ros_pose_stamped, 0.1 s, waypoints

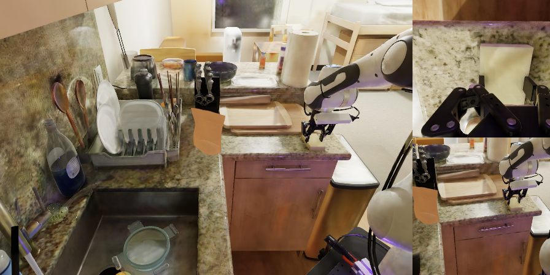R 503 -451 19, 1 -3 -100, 59 81 -2, 58. Camera 32 510 656, 67 -50 -55, -60 -80 0
pose: {position: {x: 0.5034, y: -0.4510, z: 0.0193}, orientation: {x: 0.311, y: 0.950, z: -0.014, w: 0.008}}
gripper: {position: 0.0585}

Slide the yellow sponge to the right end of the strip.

pose: {position: {x: 0.5013, y: -0.4505, z: 0.0211}, orientation: {x: 0.304, y: 0.953, z: 0.004, w: 0.000}}
gripper: {position: 0.0881}
